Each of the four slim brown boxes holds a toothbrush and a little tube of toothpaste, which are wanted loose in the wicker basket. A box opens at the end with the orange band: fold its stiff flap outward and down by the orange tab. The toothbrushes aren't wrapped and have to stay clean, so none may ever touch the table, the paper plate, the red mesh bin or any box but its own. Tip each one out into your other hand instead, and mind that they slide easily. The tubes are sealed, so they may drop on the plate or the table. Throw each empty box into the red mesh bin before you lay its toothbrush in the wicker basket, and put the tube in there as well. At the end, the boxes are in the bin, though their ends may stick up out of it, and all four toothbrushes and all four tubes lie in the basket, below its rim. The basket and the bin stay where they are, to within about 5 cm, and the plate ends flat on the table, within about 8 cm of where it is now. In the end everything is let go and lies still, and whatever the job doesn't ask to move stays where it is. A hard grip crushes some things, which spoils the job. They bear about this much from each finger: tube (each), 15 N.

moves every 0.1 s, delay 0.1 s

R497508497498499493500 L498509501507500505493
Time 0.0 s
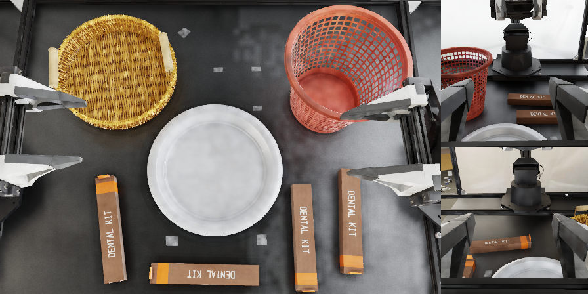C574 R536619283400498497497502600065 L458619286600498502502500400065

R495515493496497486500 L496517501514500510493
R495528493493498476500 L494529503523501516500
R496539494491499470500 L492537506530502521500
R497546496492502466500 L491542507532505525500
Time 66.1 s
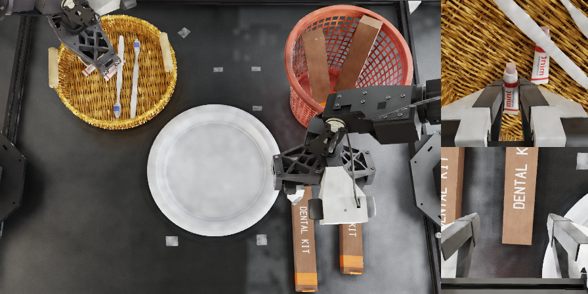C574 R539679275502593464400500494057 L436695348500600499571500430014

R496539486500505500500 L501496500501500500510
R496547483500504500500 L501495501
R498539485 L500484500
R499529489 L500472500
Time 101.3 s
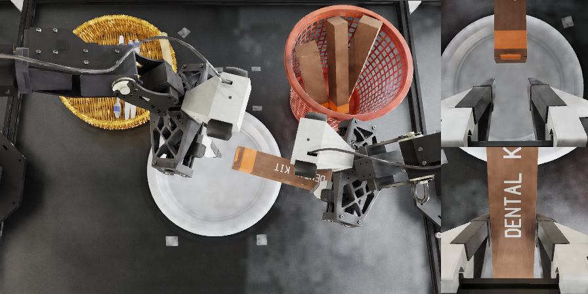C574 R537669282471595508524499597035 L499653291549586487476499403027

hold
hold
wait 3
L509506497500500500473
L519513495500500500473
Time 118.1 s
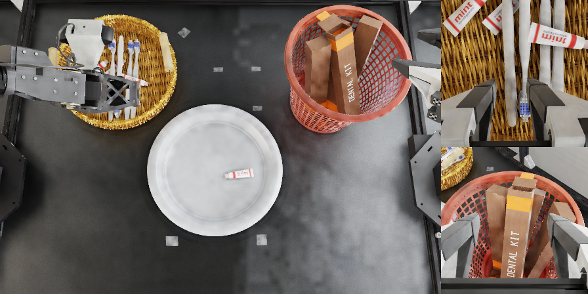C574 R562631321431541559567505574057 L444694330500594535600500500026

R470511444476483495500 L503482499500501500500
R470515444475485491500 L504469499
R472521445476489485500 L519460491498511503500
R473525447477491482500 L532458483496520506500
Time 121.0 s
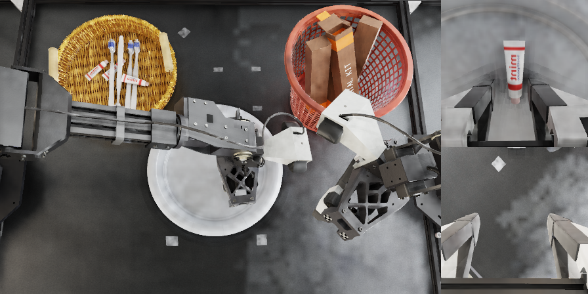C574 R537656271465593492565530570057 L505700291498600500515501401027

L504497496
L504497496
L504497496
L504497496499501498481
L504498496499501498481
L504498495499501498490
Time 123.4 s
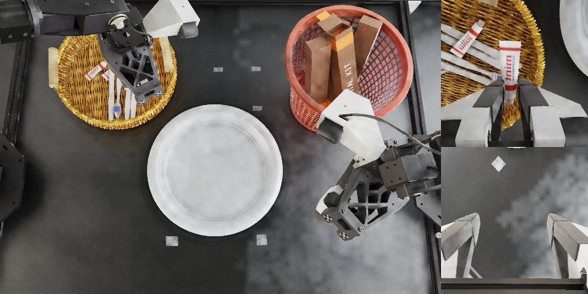C574 R537656271465593492565530570057 L460674330498600499554500416010

L477516564501482498500
L485534551502487498500
L490549538502491498500
L498544519502496498500
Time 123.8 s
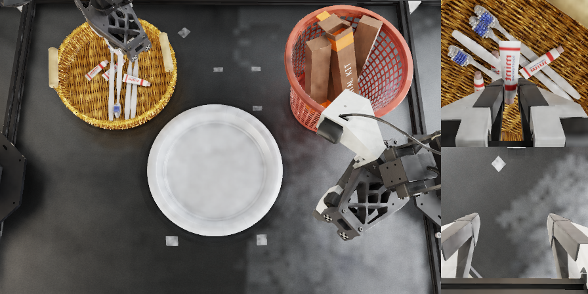C574 R537656271465593492565530570057 L452681348499600499569500428010

L500533507
L501516503
L500506502
hold
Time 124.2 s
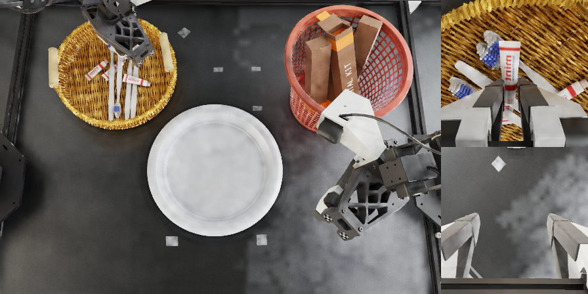C574 R537656271465593492565530570057 L451694352500600500572500430010

hold
hold
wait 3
L501498500500501500518
L501498500500501500518
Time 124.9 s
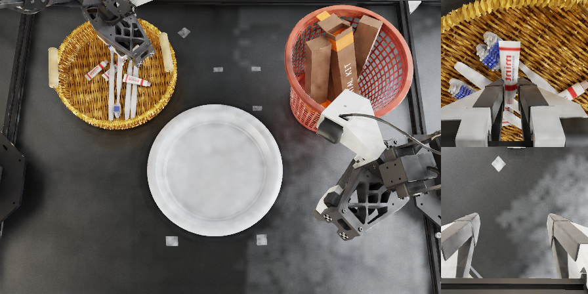C574 R537656271465593492565530570057 L451694352500600500571500430013

L500497501500500500511
L500496501
L501480499
L502465499
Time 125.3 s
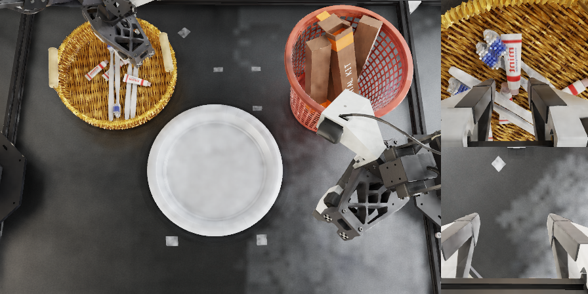C574 R537656271465593492565530570057 L451694352499600499571500430027

L504450481502505498500
L506443464503509496500
L508452441504516495500
L508466429504519495500
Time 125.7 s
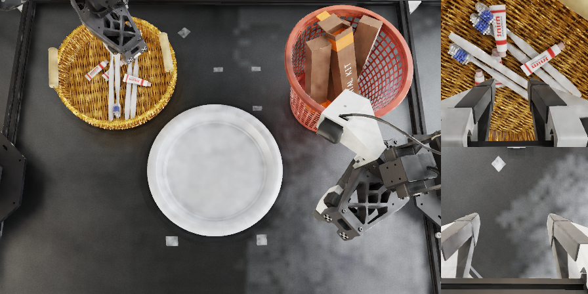C574 R537656271465593492565530570057 L451678345502600502567500425027

L507476424504522493500
L506479424504523492500
L505481426504524491500
L505482426503525490500
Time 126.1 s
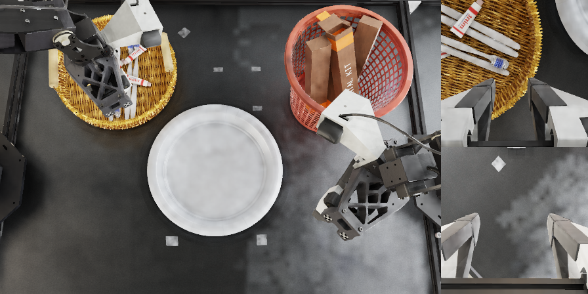C574 R537656271465593492565530570057 L454669322510599505548500412027

L505483426502526489500
L506483426502527489500
L506484427501527489500
L505484426500528489500
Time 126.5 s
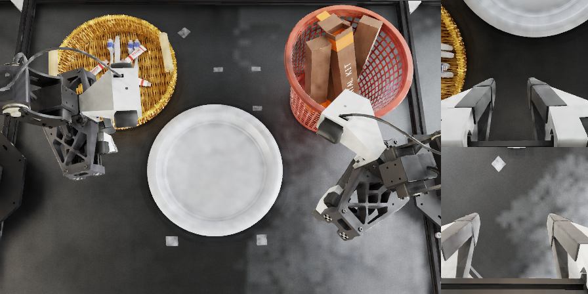C574 R537656271465593492565530570057 L456661293527596503513499401027

L504487440499522492500
L503491452499517494500
L502497474500509498500
L503500489500504499500
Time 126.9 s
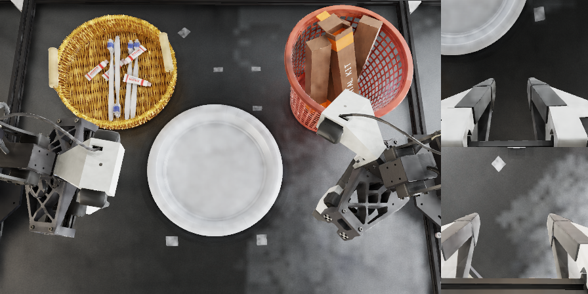C574 R537656271465593492565530570057 L457656273537593494487499401027

L503501497
L503501499
L503501499
L503501499
L503501499
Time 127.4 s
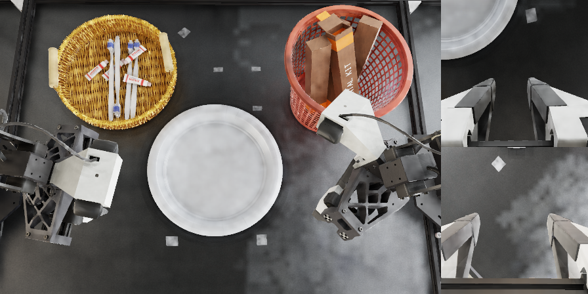C574 R537656271465593492565530570057 L457656271537593493484499401027

L502500499
hold
hold
hold
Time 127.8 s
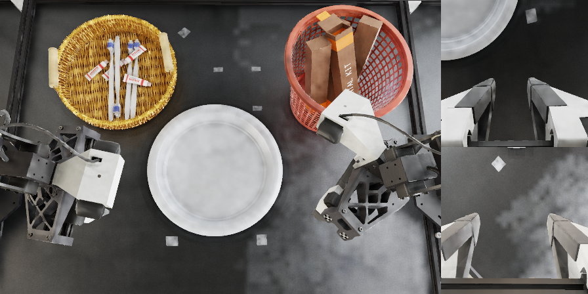C574 R537656271465593492565530570057 L457656271537593493484499401027

hold
hold
hold
hold
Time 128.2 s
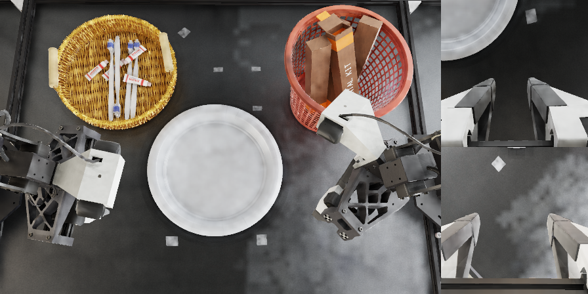C574 R537656271465593492565530570057 L457656271537593493484499401027

hold
hold
hold
hold
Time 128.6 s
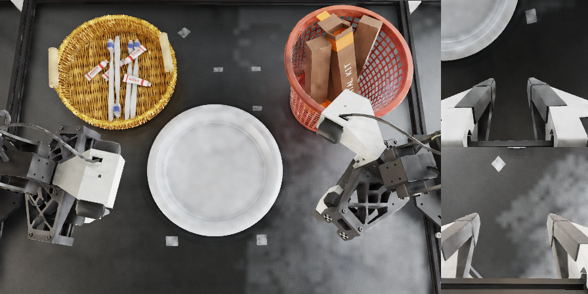C574 R537656271465593492565530570057 L457656271537593493484499401027

hold
hold
hold
hold
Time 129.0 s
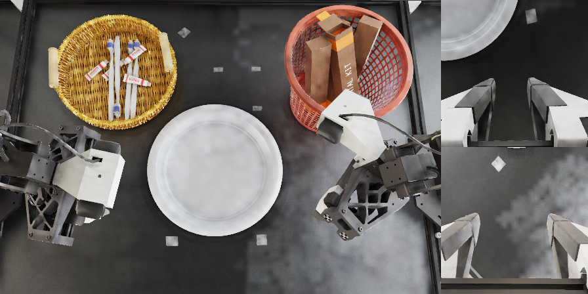C574 R537656271465593492565530570057 L457656271537593493484499401027

done
